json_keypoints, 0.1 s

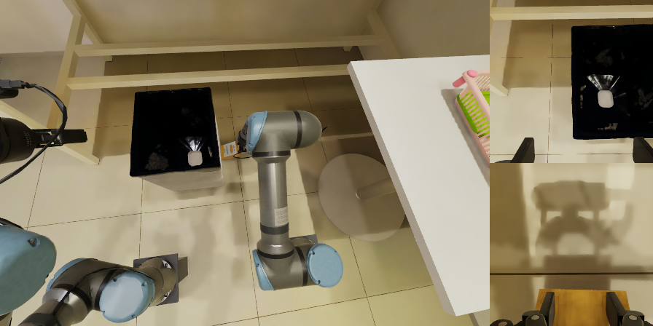R 636 -118 -638, 0 18 -98, -100 0 0, 49. L 373 345 80, 49 0 -87, 0 -100 -1, 88. Camera 112 -12 512, 34 -10 -93, -13 -99 6
{"right": {"points": [635.9, -140.1, -519.7, 670.5, -117.9, -637.7, 601.0, -118.0, -637.6]}, "left": {"points": [313.5, 344.3, 184.3, 372.7, 291.0, 79.7, 373.0, 398.6, 80.3]}}

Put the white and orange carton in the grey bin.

{"right": {"points": [635.5, -122.9, -497.8, 670.2, -98.5, -615.3, 600.9, -98.6, -615.3]}}
